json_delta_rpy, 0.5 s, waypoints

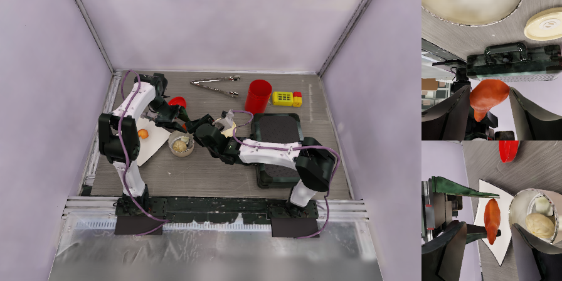R 275 102 189, 84 36 -40, -17 -53 -83, 50. L 298 139 163, -15 -45 -88, 95 -32 0, 42. Camera -198 39 981, 47 -1 -88, 1 -100 1

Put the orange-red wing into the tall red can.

{"right": {"position": {"x": -0.6, "y": 1.2, "z": 0.8}, "rotation": {"roll": -0.1, "pitch": 0.3, "yaw": 0.3}, "grip": 0.11}, "left": {"position": {"x": -0.1, "y": 0.1, "z": -0.2}, "rotation": {"roll": 0.1, "pitch": 0.0, "yaw": -0.1}, "grip": 0.27}}
